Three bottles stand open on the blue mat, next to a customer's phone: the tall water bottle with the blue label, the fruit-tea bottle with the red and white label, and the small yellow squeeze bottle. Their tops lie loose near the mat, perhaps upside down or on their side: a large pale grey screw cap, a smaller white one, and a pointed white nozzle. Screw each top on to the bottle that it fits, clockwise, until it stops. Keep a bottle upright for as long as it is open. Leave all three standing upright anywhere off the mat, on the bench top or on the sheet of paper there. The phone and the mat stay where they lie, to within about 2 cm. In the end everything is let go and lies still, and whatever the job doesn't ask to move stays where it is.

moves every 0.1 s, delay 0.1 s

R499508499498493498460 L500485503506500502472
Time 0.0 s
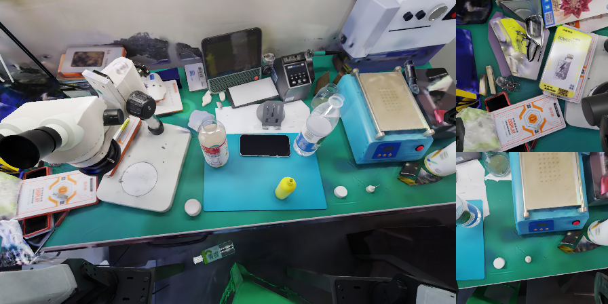C565 R590575299501588548600501497098 L383575305502588548600499496098

R499516498496487496460 L499470506512499505472
R498516498496487496465 L499468507513499505485
R497514499498485496485 L509458511517500506500
R497512500499484496492 L519454512518501506500
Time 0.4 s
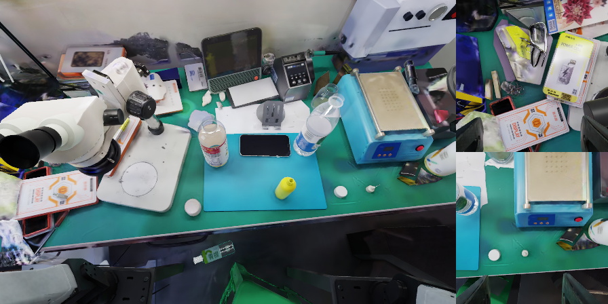C565 R589579297499590543600498506049 L382572306499586552600503497071

R497515500499482496500 L525449514520502507500
R497514499499482496500 L532452515520503506500
R496514499499482496500 L535458514518502505500
R496513499500481496500 L538465514516502504500
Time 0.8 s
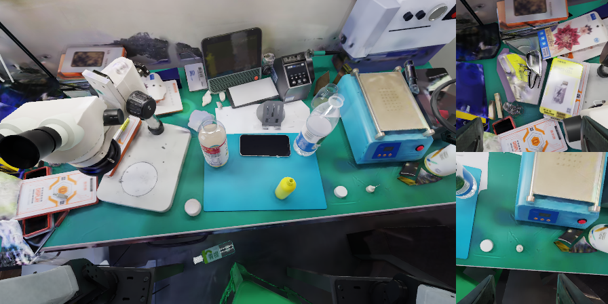C565 R589585297497592538597494522045 L391561310498577564599509493071

R496508499501485498500 L525475510512500503500
R496508499501485498500 L524482508510499501500
R495508498501485498500 L527486508509498500500
R495512497500483497500 L536486509509500500500
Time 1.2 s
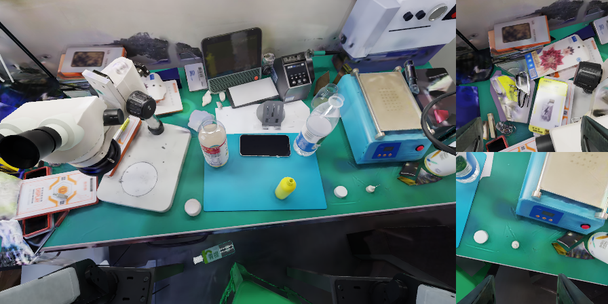C565 R589590296495594535593491536045 L402556313499571571599512489071

R495508497500487498500 L527485506509499500500
R495508497500486498500 L524485505510498500500
R495509497500485498500 L527487505511498499500
R495513496499483498500 L537488506511500499500
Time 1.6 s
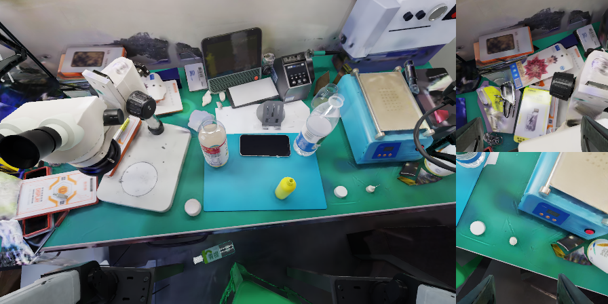C565 R589594295494595532587489548045 L414555314503568573598512485071

R495509497500486499500 L527486505511499499500
R496509497500486499500 L524486505512498498500
R496511497500485499500 L526488505512498498500
R495515496499484498500 L536490504512501497500
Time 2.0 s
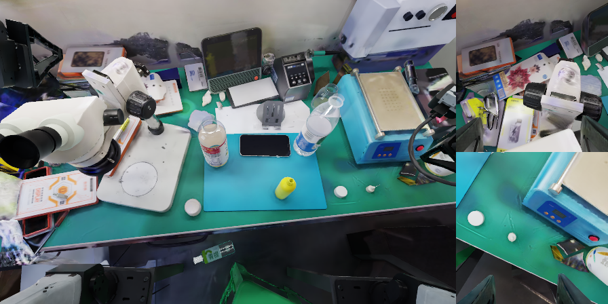C565 R588598295493595529581488558045 L425555315507565576597512481071

R495511496499487499500 L527487505512500497500
R496510497499486499500 L524489504512498496500
R497511496499485498500 L526490503513498496500
R496515495498483498500 L536493501513500496500
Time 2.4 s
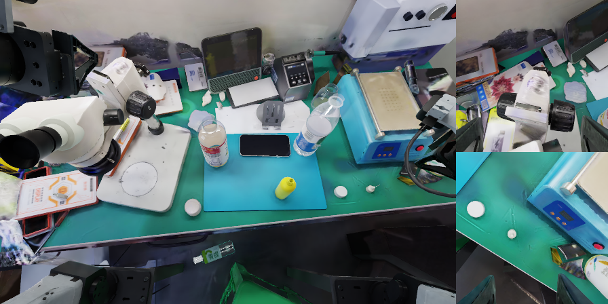C565 R588602294492596526571487569045 L438558315512560579596512476071

R496513495498486499500 L526490503512499496500
R497512496498486498500 L523490503512498495500
R498514496497485498500 L525492502513498494500
R498517494496484498500 L533496498513500494500
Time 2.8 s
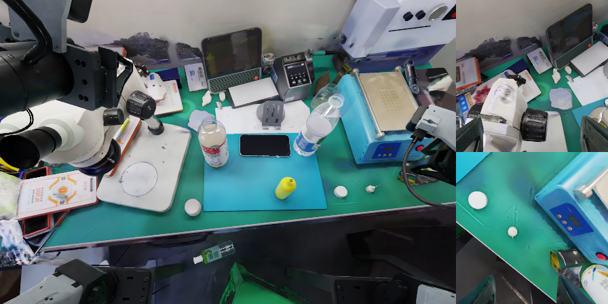C565 R588606293492597523562487577045 L448560314516557581595513472071

R498515494496487498500 L525493499511500494500
R498515494496487498500 L523492501512498493500
R499516494496485497500 L525493500512498492500
R498519493496483497500 L533498496512500492500
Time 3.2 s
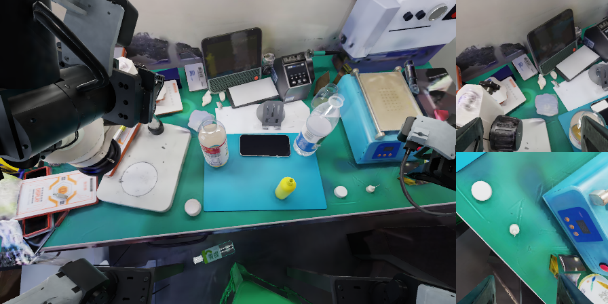C565 R588611291491598520551487585045 L460565311521552583594513467071

R498515494496486498500 L524494498511500492500
R498515494496486498500 L522494498511498491500
R497515494496485497500 L524495496511499490500
R497519492495483497500 L531499492511500490500
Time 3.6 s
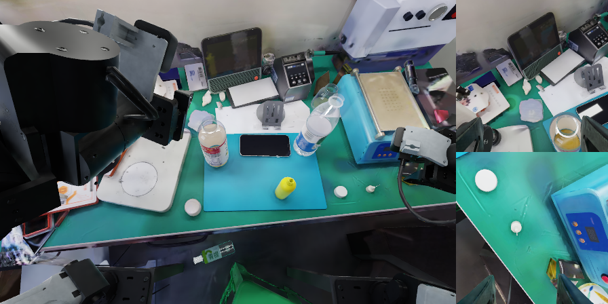C565 R588614291492598517540488591045 L469570309526548584592513464071

R497515493495486498500 L523496495510500491500
R498515494495486498500 L521496496510499490500
R498515495495485497500 L523498494510499490500
R497518493495483497500 L528505490509500490500
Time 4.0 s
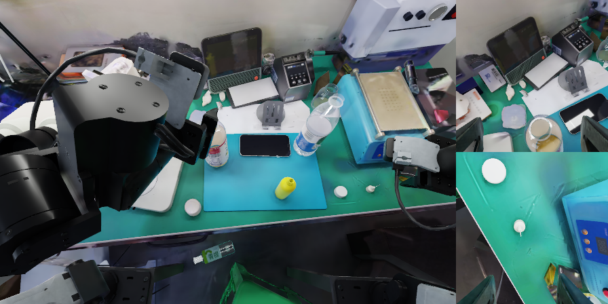C565 R588619290493599513526489596045 L480576305532543585591512460071

R497515493495486498500 L522500493508500491500
R498515494495486498500 L520502494508499490500
R498515495495484497500 L522505493508499490500
R498518495494483497500 L526513488507500490500
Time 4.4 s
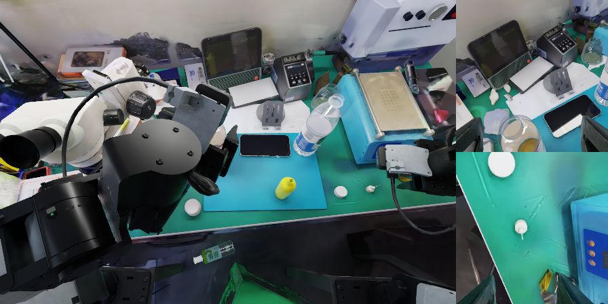C565 R588624290495599511513490599045 L488581300537538585589511456071

R498515494495486498500 L521507492506500491500
R498515495495486498500 L519506492506499490500
R498516496495485497500 L520506491507499489500
R498519496494483497500 L524514487507500489500
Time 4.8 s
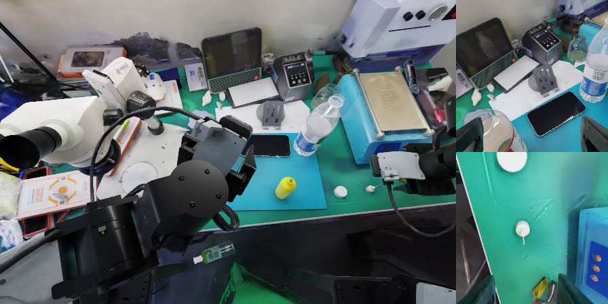C565 R588628290496600508500492600045 L495589295542534584587510453071

R498516495494486498500 L519510490505500491500
R498518495495488498500 L518508491505500490500
R498521495496488498500 L519506490505500488500
R497526494495488498500 L522514487505501489500
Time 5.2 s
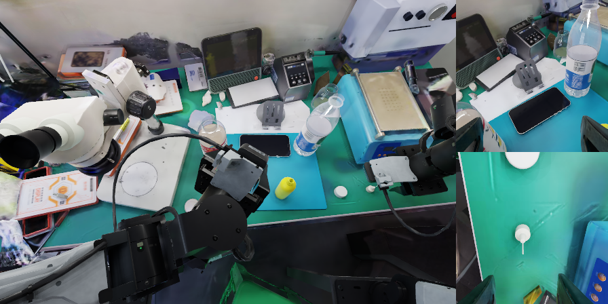C565 R588633290499600505487495599045 L502597290546530583586510449071

R498521494495490499500 L518511489504500491500
R498512496496493499500 L517510491504500490500
R498505496497496500500 L518509491505500488500
R498502494497497500500 L520518488505501488500
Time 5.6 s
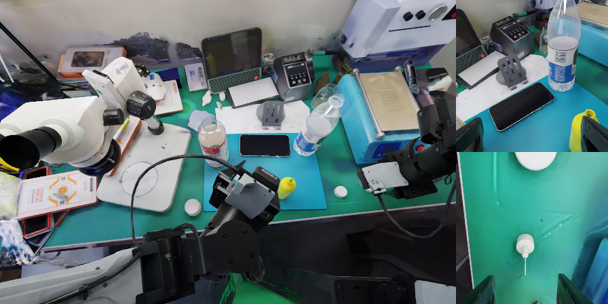C565 R588638290500600503480497598045 L508606285550527582584509446071

R497502493496498500500 L515513491504500490500
R497503492496498501500 L514510493504500489500
R497502492496498501500 L516509494504500488500
R497502492496498501500 L517520491504501489500
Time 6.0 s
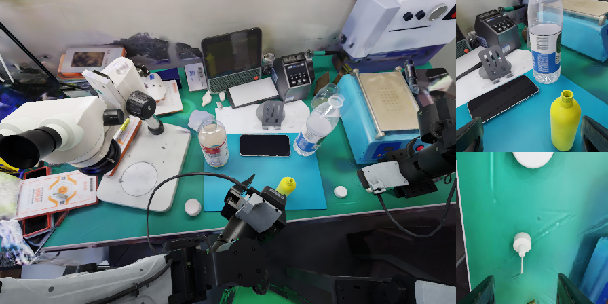C565 R589638291500600504479496598045 L513615281553525581582508443071

R497503491496499501500 L513515492503501492500
R497503491496499501500 L509514493504501491500
R497503491496499501500 L508510495504500489500
R497502491496499501500 L508517494504501491500
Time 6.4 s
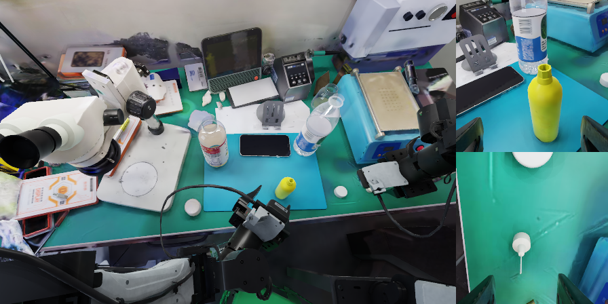C565 R589638291500600504479496598045 L518625278557522579580506441071

R497502491496499501500 L506516494503501492500
R496502491496499501500 L505508497503500492500
R497502491496499501500 L504502500503500491500
R497502491496499501500 L503502501503499493500
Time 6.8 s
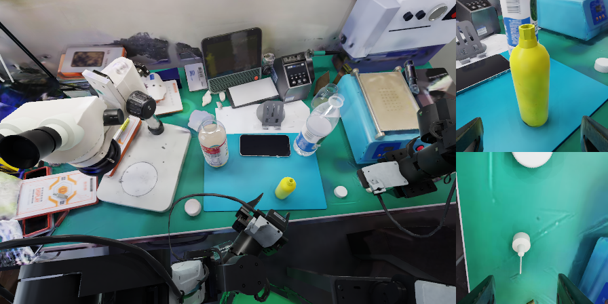C565 R589638291500600504479496598045 L519635276559520578579505439071

R496502491495499501500 L502501502502499494500
R496502491495499501500 L502500502502499495500
R497502491495499501500 L503499502502499495500
R497502491496499501500 L503501502502500495500
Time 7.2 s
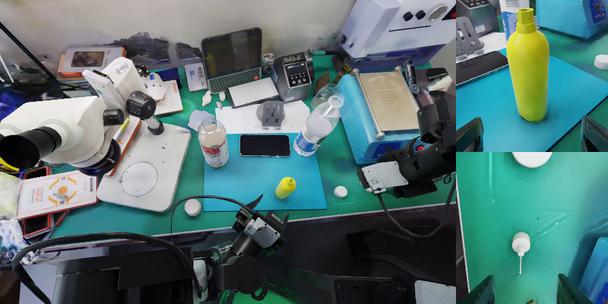C565 R589638291500600504479496598045 L520638276560518578579504439071

R497502491495499501500 L504502502502500495500
R496502491495499501500 L504499501501500495500
R497502491496499501500 L505495500501500495500
R497502491496499501500 L505492501501500495500
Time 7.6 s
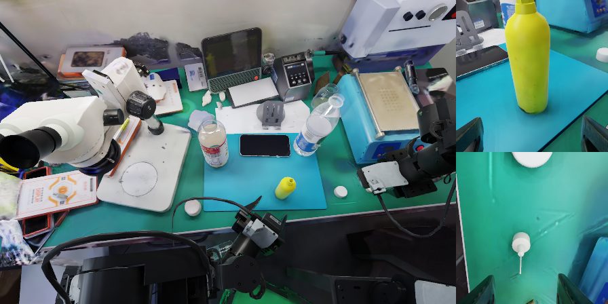C565 R589638291500600504479496598045 L519641276560517578579505439071

R497502491495499501500 L505492501501500496500
R497502491495499501500 L505493501501500496500
R496502491496499501500 L505494500501500497500
R496502491495499501500 L504494501501500497500
R497502491495499501500 L504494501501500497500
R497502491495499501500 L504494501501500497500
R496502491495499501500 L504494500501500497500
R496502491496499501500 L504494501501500497500
R497502491496499501500 L504494501501500497500
R497502491495499501500 L504494501501500497500
R497502491495499501500 L504494500501500497500
R496502491495499501500 L504494501501500497500
R496502491495499501500 L503495501501500497500
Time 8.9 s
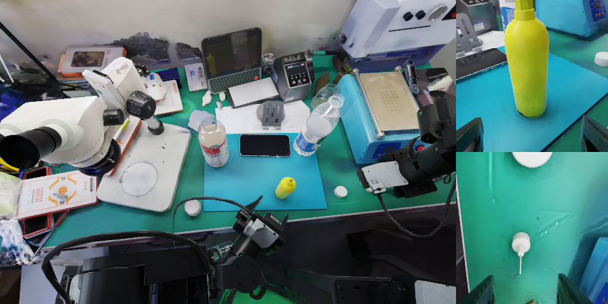C565 R589638291500600504479496598045 L520640276560516578579503439071

R497502491495499501500 L502496501
R497502491496499501500 L502496500
R497502491496499501500 L502497500
R497502491495499501500 L502498500
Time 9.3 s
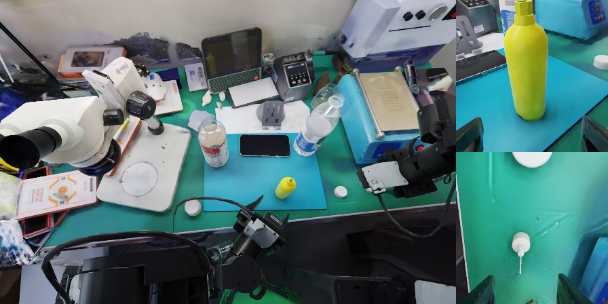C565 R589638291500600504479496598045 L520639276560515578579503439071

R496502491495499501500 L502498501
R496502491495499501500 L502498501
R497502491495499501500 L502498501
R497502491495499501500 L502498500
R497502491496499501500 L502498500
R496502491495499501500 L502498500
R496502491495499501500 L501499500
R496511492495499501500 L507500510501500498500
R496518493495499501500 L511501518502500498500
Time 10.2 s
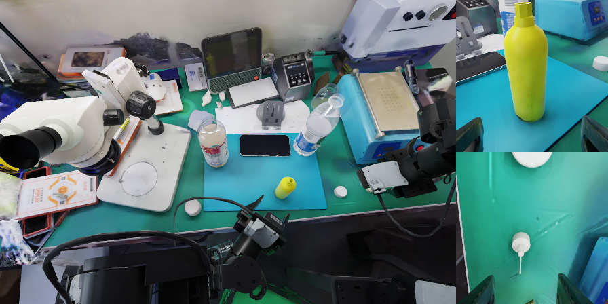C565 R589638291500600504479496598045 L520639276560515578579502439071

R496523493495499501500 L514501522503500497500
R496518494496499501500 L509499517502500498500
R496514495497499501500 L508499513
R497512496 L508498510502501498500
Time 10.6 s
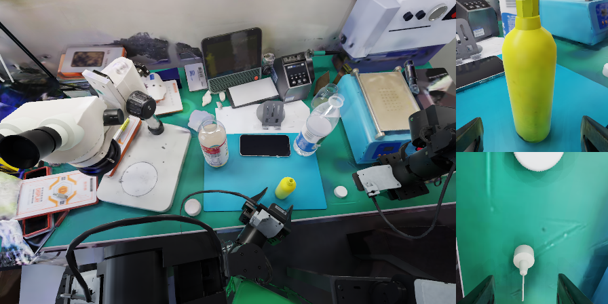C565 R588644290500600503479497598045 L524640281560512579580502440071

R496513494497499501500 L509499512
R496513492496499501500 L507501512
R496511492496499501500 L506500511
R496508493496499501500 L504500508
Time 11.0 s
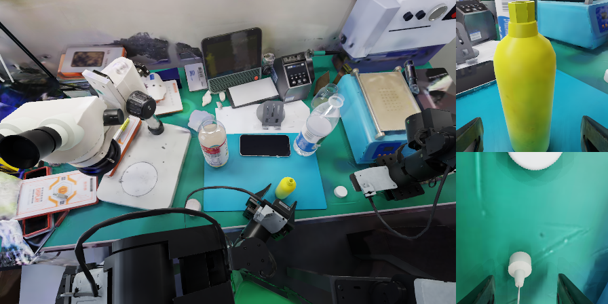C565 R589647291500600503479497598045 L526640284560511579580502439071

R496508493496499501500 L504501508501500499500
R496510491496499501500 L504502508
R495510490495499501500 L504502509501500499500
R495508490495499501500 L502500508
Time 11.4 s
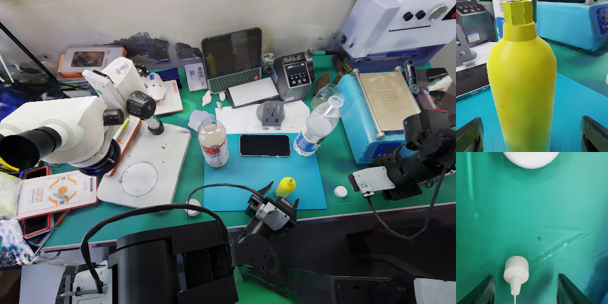C565 R589649291500600504479496598045 L528640286560510579579502439071

R496505492496499501500 L501500505
R496504492496499501500 L500499504
R496504491496499501500 L500498503
R496504490495499501500 L500499503
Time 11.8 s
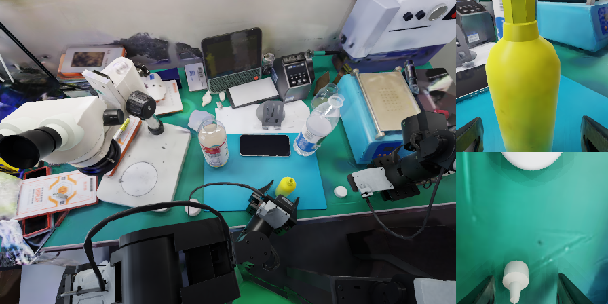C565 R589649292500600504479496598045 L528641286560510579579502439071

R496504490495499501500 L500499504
R496503490495499501500 L500499504
R496503490495499501500 L500499504
R496503490495499501500 L500499504
R496503490495499501500 L500499504
R496503490495499501500 L500499503
R496503490495499501500
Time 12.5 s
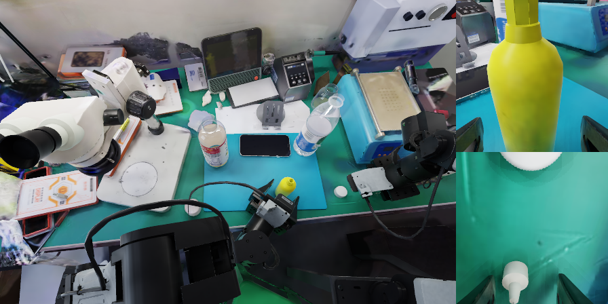C565 R588650292500600504478496598045 L528640287560509579580502439071

R497503491496500501500
R498502493497500501500
R499501495
R499500497
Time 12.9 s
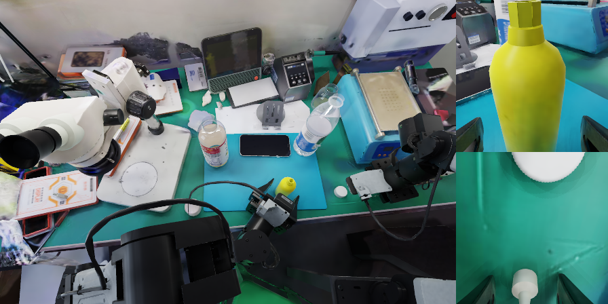C565 R588650290500600501478499598045 L528640287560509579580501439071

R499500498
R499500498
hold
hold
R499500498
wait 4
R500500500500500500495 L500500500500500500495
R500500500500500500495 L500500500500500500495
R500500500500500500491 L500500500500500500491
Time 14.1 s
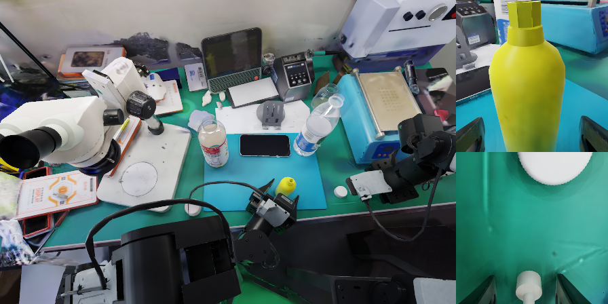C565 R588650289499600500478500598042 L528640287560509579580501439068

R500500500500500500491 L500500500500500500491
R500499500500500500491 L500500500500500500491
R500500500500500500491 L500500500500500500491
R500500500500500500491 L500500500500500500491
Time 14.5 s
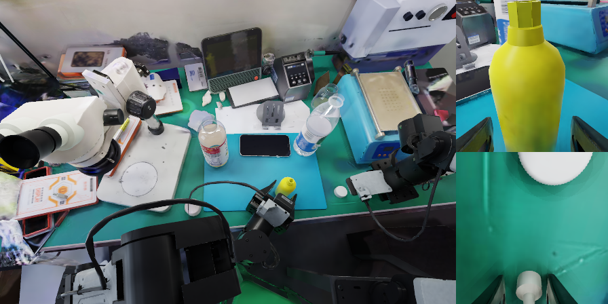C565 R588650289499600500478500598031 L528640287560509579580501439057

R500499501500500500491 L500500500500500500491
R500500500500500500491 L500500500500500500491
R500500501500500500491 L500500500500500500491
R500500501500500500491 L500500500500500500491
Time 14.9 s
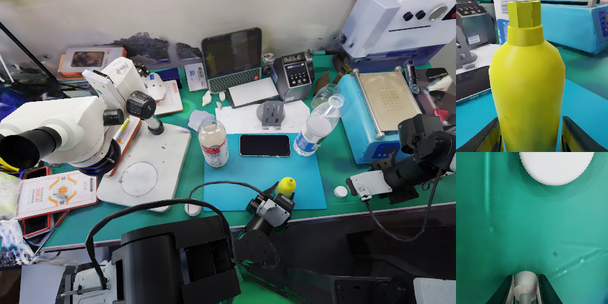C565 R588650289499600500478500598017 L528640287560509579580501439041

R500500501500500500492 L500500500500500500491
R500500501500500500495 L500500500500500500491
R500499501500500500495 L500500500500500500491
R500499501500500500506 L500500500500500500495
